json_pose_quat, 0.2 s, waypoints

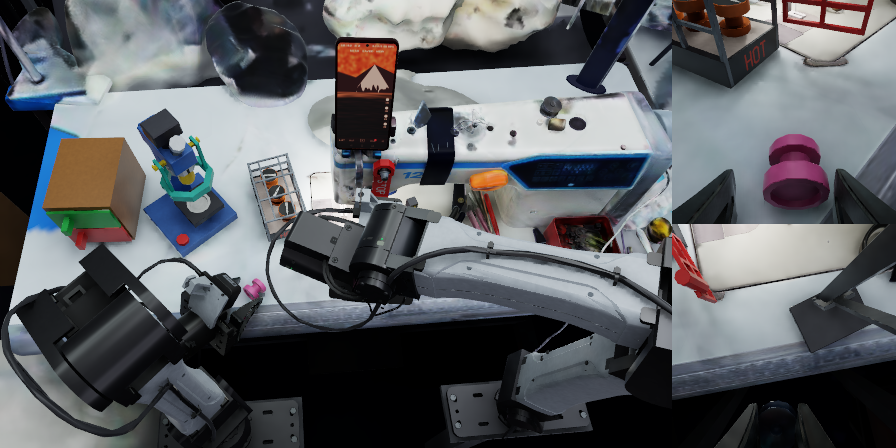R 169 -3 158, 39 -6 -92, -17 -99 0, 20. L 209 191 22, 66 -66 -36, -71 -70 -1, 49. Camera -105 65 826, 47 -4 -88, -8 -100 0
{"right": {"position": [0.169, -0.003, 0.158], "rotation": [0.015, 0.976, -0.083, 0.199], "gripper": 0.020}, "left": {"position": [0.209, 0.191, 0.022], "rotation": [0.214, 0.760, -0.322, 0.523], "gripper": 0.049}}

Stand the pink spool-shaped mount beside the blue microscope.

{"right": {"position": [0.169, -0.004, 0.158], "rotation": [0.014, 0.976, -0.083, 0.199], "gripper": 0.017}, "left": {"position": [0.206, 0.187, 0.020], "rotation": [0.222, 0.760, -0.321, 0.520], "gripper": 0.045}}
